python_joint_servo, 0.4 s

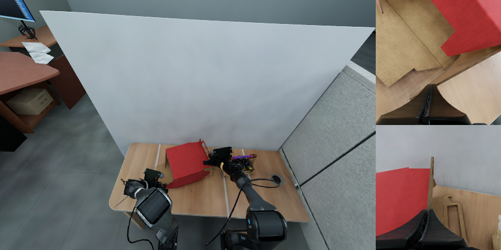R joints 5 82 -42 -94 -20 94, 374 -36 164, 72 43 -54, 39 -90 -20, 2. L joints 51 88 -36 -41 64 93, 209 215 64, 36 -52 -78, -33 -85 41, 0. Camera -120 79 924, 69 3 -72, 8 -100 3
right.servo_j([0.093, 1.433, -0.739, -1.646, -0.340, 1.647])
right.gripper.move(0.002)
left.servo_j([0.883, 1.540, -0.634, -0.708, 1.115, 1.618])
left.gripper.move(0.000)

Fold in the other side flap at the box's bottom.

right.servo_j([0.093, 1.433, -0.739, -1.646, -0.339, 1.649])
right.gripper.move(0.000)
left.servo_j([0.879, 1.585, -0.564, -0.791, 1.019, 1.338])
